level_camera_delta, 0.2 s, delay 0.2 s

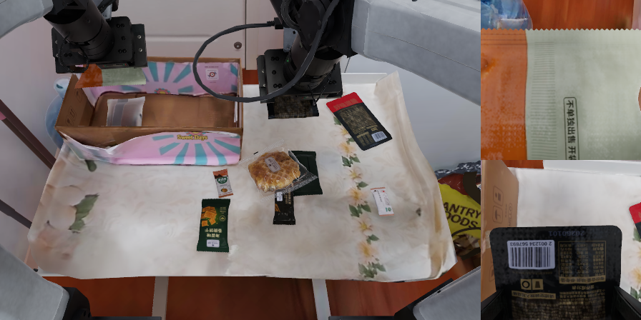R 80 414 382, -5 91 42, 100 1 10, 71. L -216 405 437, -8 89 44, 99 3 13, 86. Camera 570, 0 86 52, 100 0 0

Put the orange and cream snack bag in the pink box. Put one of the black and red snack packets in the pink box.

R387497540501509500498 L480579491496514498497
